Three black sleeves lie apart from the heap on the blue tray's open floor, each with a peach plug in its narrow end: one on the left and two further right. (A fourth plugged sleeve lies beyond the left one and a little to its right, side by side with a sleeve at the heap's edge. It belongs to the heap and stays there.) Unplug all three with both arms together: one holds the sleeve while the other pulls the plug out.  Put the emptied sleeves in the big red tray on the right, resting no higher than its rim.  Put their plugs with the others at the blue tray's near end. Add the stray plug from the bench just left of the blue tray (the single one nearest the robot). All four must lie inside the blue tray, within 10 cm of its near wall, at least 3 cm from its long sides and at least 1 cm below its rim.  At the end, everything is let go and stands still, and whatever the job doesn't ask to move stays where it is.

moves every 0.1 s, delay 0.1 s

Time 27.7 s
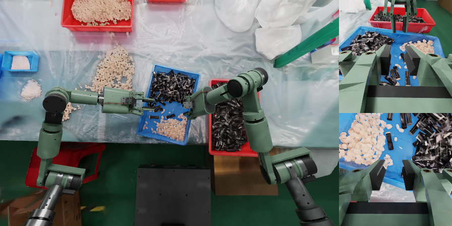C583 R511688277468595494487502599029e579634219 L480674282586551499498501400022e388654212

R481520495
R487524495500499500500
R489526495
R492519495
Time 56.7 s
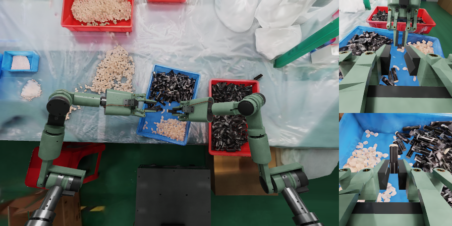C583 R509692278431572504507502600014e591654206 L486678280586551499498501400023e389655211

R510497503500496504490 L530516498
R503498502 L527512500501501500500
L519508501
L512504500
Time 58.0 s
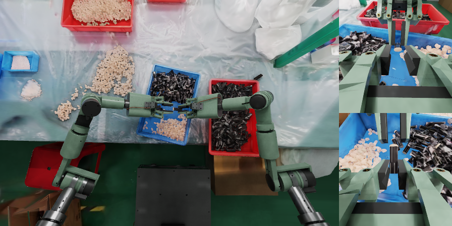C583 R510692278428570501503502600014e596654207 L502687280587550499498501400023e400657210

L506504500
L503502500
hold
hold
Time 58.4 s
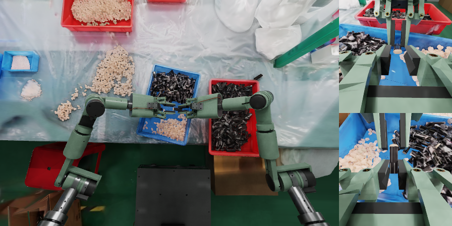C583 R510692278428570501503502600014e596654207 L503689280587550499498501400023e401657209

hold
L499500501500500500484
L499499501500500500484
L494497500500500500490
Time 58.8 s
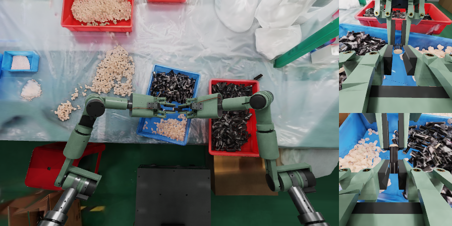C583 R510691278428570501502502600014e596654207 L503689280587550499498501400008e400657210

L489495500
L480493497500501504500
L473493494501502507500
R508496500 L475502485503505518500
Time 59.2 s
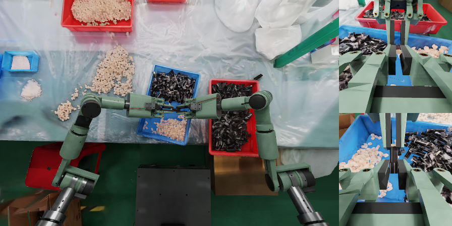C583 R510691278428570500502502600014e596654207 L497685278584554498496502400006e399655211

R515489501 L477511478504508529500
R516485501501500498490 L480514472505511534500
R518486501501500497490 L481515471505511536500
R534491501501500493490 L488520477504509528500
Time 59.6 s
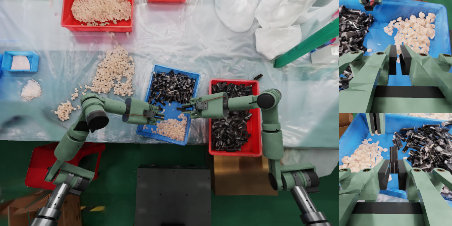C583 R516686278430571501503501600014e600653209 L486693267548588493482502402006e399650217

R549497502500500489490 L494524485503505519500
R560500503500500487490 L499523491501502510500
R562501502500500487490 L504517497
R563501502500500486490 L503509498
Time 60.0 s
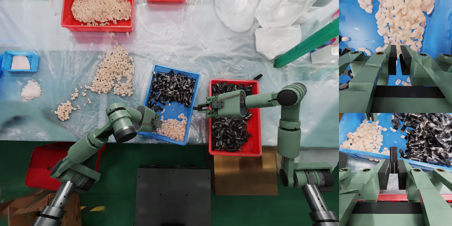C583 R540685278443582500503501600014e610649212 L487701263532594494477501403006e405646219

R563500502500500486490 L500503499
R563500502500500486490 L500501500
R564501502500500486490
R555502502500500488490
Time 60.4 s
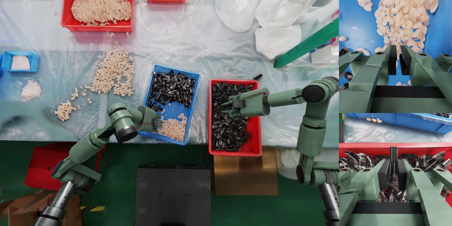C583 R570685279464593500503501600014e621645215 L486702262532594493477501403006e405647219

R547504502500500490490e514494501
R527515500499500494490e505503497
R508524499
R499523499
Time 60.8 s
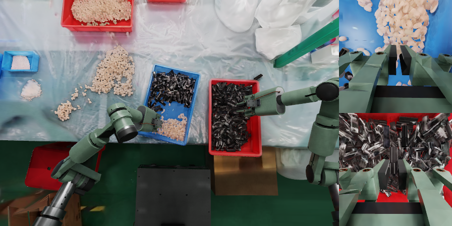C583 R580691279471596500503501600014e625645214 L486702262532594493477501403006e405647219

R496518500
R498509500
R500503499
hold
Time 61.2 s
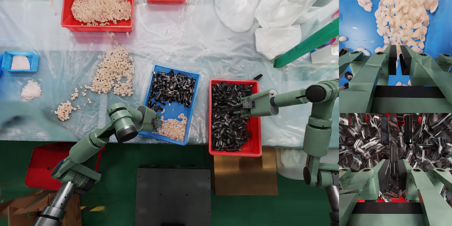C583 R579694279471596499503502600014e625646213 L486702262532594493477501403006e405647219

hold
R500500500500500499514 L500500500500501499515
R500500500500500499508 L500500500500501499515
R500500500500500500506 L499500500500500500511
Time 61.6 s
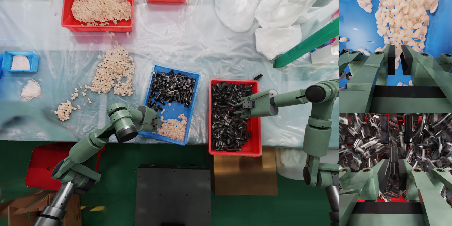C583 R579695279472596499503502600020e625646213 L487702262532594493476501403018e405647219

hold
hold
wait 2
R502491501 L497490502
R505482502 L494479503
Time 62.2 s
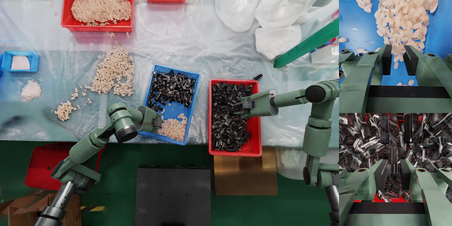C583 R579693279472596499503502600021e626645214 L486699262532594493476501403019e407644221

R508468501 L500481515501499504500
R510457500 L507486526502500507500
R509452501 L520494540503501510500
R508453501 L528501551504500513500
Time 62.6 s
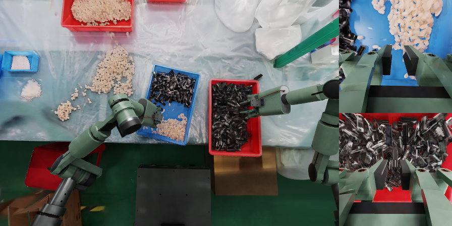C583 R583675279472596499503502600021e626639218 L490696276521598495477500403019e419632226

R506466501 L524504542503500511500
R504479501 L520504531503500508500
R501491500 L511506516502500504500
R501498499 L505510502
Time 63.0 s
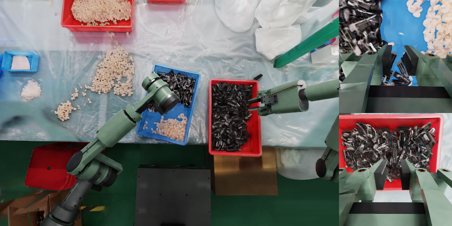C583 R584667279472596499503502600021e627634221 L498698286511599499476502403019e436619229

L502506500
Re496503499 L500502499
Re495503499
hold
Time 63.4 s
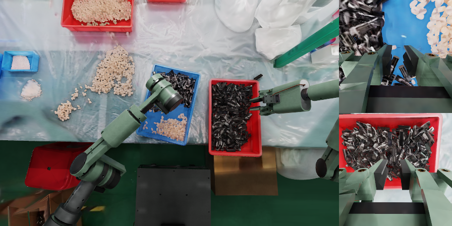C583 R585667279472596500503501600021e627634222 L497700286511599498476501403019e438618228

hold
hold
hold
L502506500500500500480
L503511500500500500480
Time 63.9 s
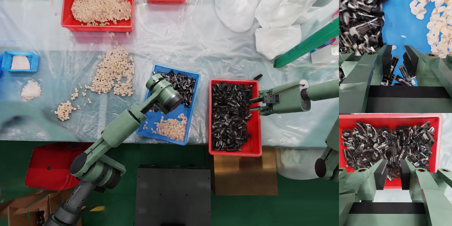C583 R585667279472596499503502600021e626634222 L497701286511599499476501403010e439618228

L502513500500500500490
L501513500
L501509500
L501506500
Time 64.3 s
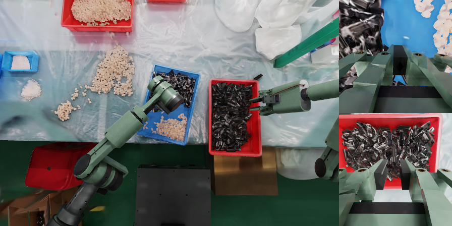C583 R585667279472596499503502600021e626634222 L498706286511599499476501403000e441619227

L500502500
hold
hold
hold
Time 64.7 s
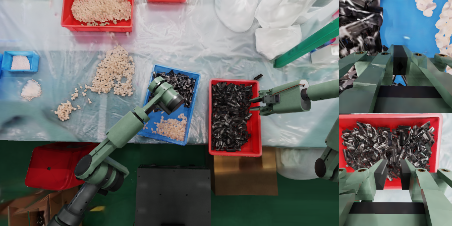C583 R585667279472596499503502600021e626634222 L498706287511599499476502403000e441619227

hold
L500500497
L499500495
L498502493
L499502491
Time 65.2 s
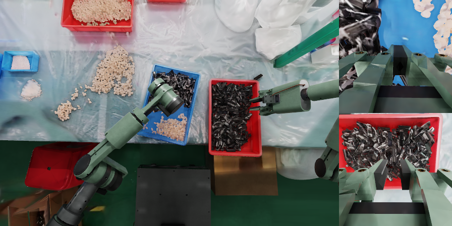C583 R585667279472596499503502600021e626634222 L498706285511599499476502403000e439621227

L500501492
L499501495
L500501495e494499503
L500501494e493499503
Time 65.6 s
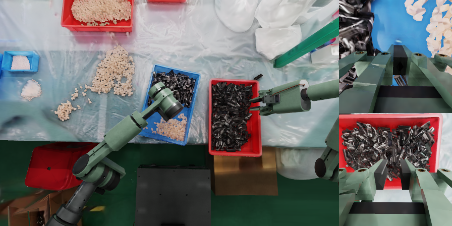C583 R585667279472596499503502600021e626634222 L499706282511599500476502403000e436624226

L498501495
L499501495
L500501496
L500500496
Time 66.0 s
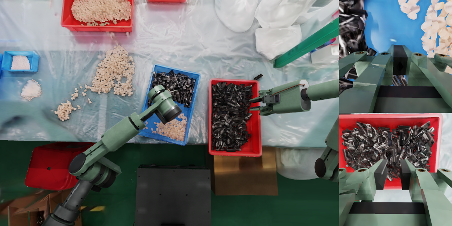C583 R585667279472596499503502600021e626634222 L498707280511599499476502403000e433625227

L500500496
L500502497
L500502498e496496503
L500501497e495496504
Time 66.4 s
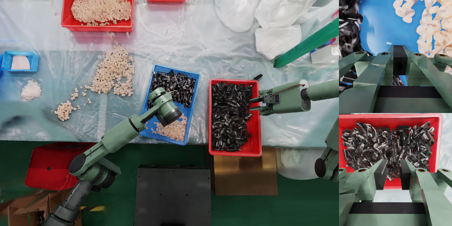C583 R585667279472596499503502600021e626634222 L498707278511599499476501403000e432626227

L500501498
L500502498
L500501498
L500500498
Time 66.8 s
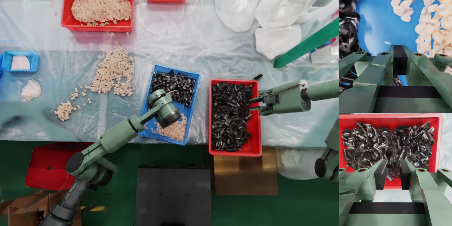C583 R585667279472596499503502600021e626634222 L498707278511599499476502403000e431626227

L500500497
L500501497
L500501497e497495503
L500500498e497494504
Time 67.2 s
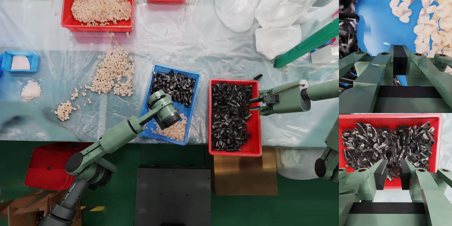C583 R585667279472596499503502600021e626634222 L499707277511599500476502403000e430626228

L500500498
L500500497
hold
hold
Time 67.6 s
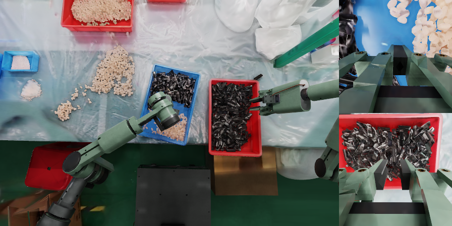C583 R585667279472596499503502600021e626634222 L499707276511599499476502403000e428625229

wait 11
L499488502500500500526
L498477503500500499526
L491476514500500500522
L484480523500499500505
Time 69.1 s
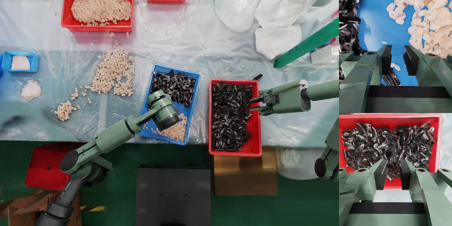C583 R585667279472596499503502600021e626634222 L497701277511599498475501403024e427623230

L488487518
L492492511
L497496505
hold
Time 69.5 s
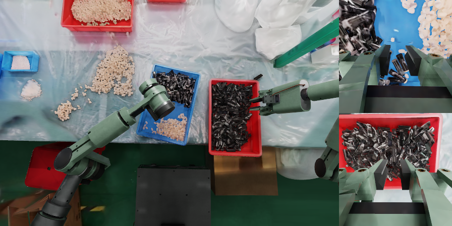C583 R585667279472596499503502600021e626634222 L493697283511599499476502403024e427619232

hold
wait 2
L509505501501501505492
L517511502502501509492
L517516501502500507494
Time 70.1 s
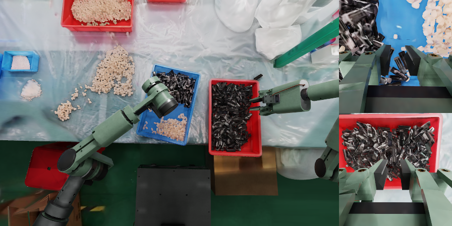C583 R585667279472596499503502600021e626634222 L496700284505600500476501403017e434617230

L513520500502500504500
L505519499
L501514498
L500507499e507498497
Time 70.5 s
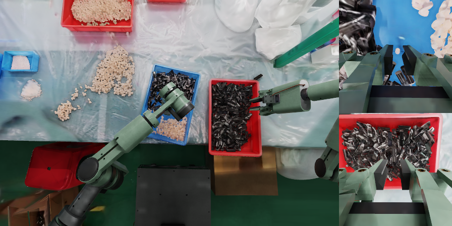C583 R585667279472596499503502600021e626634222 L499707284501600502477502403016e446615226

L500502500e507495498
Le506495498
Le505496498
Le505497498
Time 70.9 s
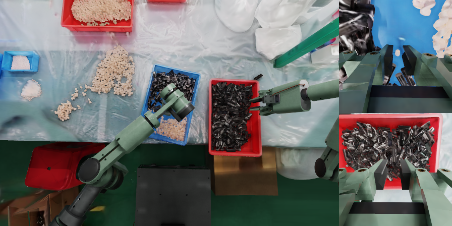C583 R585667279472596499503502600021e626634222 L498708284501600502476502403016e447615225

Le505497498
L500500500499500500483e506497498
L499500500499500500483e506497498
L501500500500500500492
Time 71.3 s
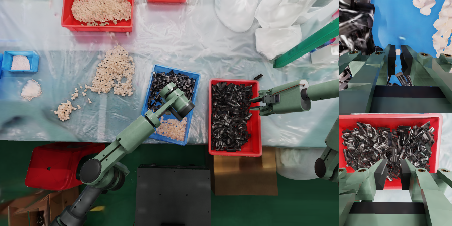C583 R585667279472596499503502600021e626634222 L498707284501600501476501403000e448614225

hold
hold
hold
hold
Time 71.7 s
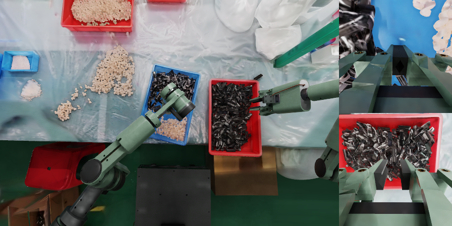C583 R585667279472596499503502600021e626634222 L498708284501600501476501403000e447614225

hold
L499496496
L498491493
L499495487
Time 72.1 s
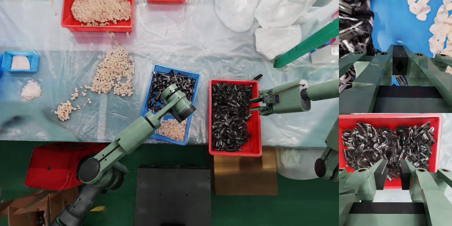C583 R585667279472596499503502600021e626634222 L499706282501600501475501403000e444616226

L498501483
L500506488
L501509496
L501505498e500497501
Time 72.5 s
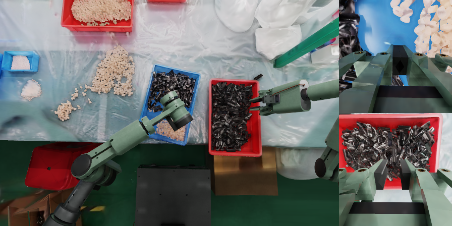C583 R585667279472596499503502600021e626634222 L498707278501600501476501403000e438619227

Le498495503
hold
hold
hold
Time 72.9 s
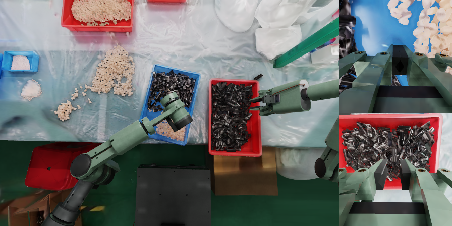C583 R585667279472596499503502600021e626634222 L499708277501600500475501403001e438619228

L500500500500500500518
L500500501500500500518
L500501500500500500515
hold
hold
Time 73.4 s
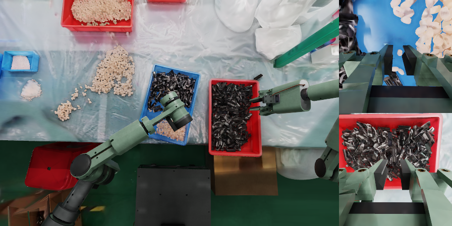C583 R585667279472596499503502600021e626634222 L499708277501600501476501403016e438618228

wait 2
L500487501
L500475501
L499466501
L499461501
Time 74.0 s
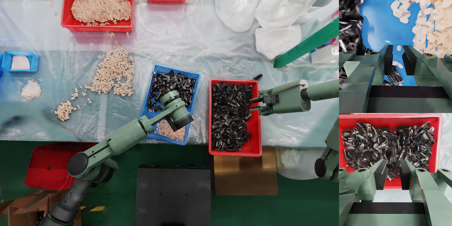C583 R585667279472596499503502600021e626634222 L498697277500600501476501403016e436614230

L494463502
L489467504
L467473508
L447476512
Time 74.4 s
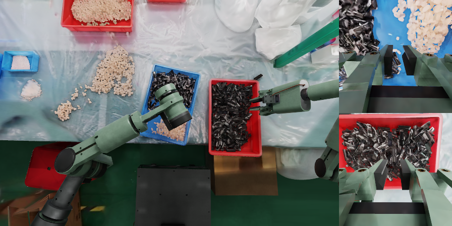C583 R585667279472596499503502600021e626634222 L493684279501600501474502403016e428610234

L440479514
L437481515
L437481515
L439481515
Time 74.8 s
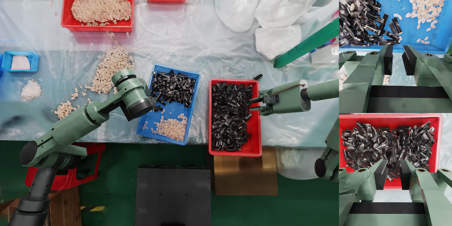C583 R585667279472596499503502600021e626634222 L463675286501600501476501403016e406608238

L456486511
L470490507
L486495503
L497499501
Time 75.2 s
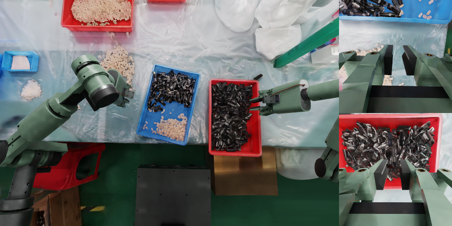C583 R585667279472596499503502600021e626634222 L452671289501600501476502403016e396607239

hold
hold
hold
hold
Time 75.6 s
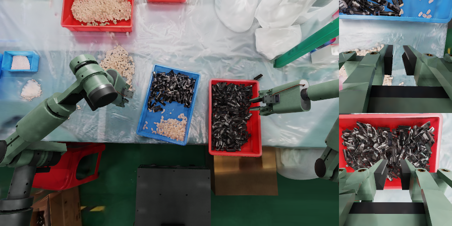C583 R585667279472596499503502600021e626634222 L452671289501600501476502403016e396607239

hold
hold
hold
hold
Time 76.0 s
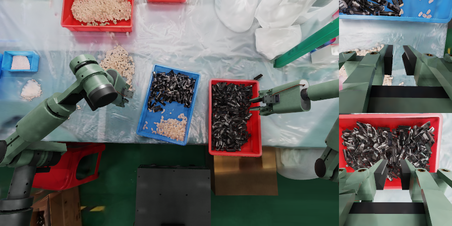C583 R585667279472596499503502600021e626634222 L452671289501600501476502403016e396607239

hold
hold
hold
hold
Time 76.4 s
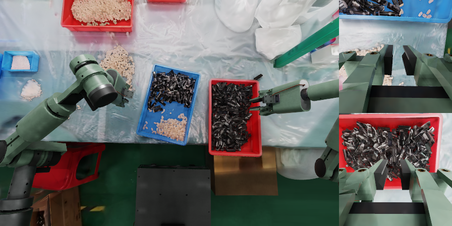C583 R585667279472596499503502600021e626634222 L452671289501600501476502403016e396607239

done
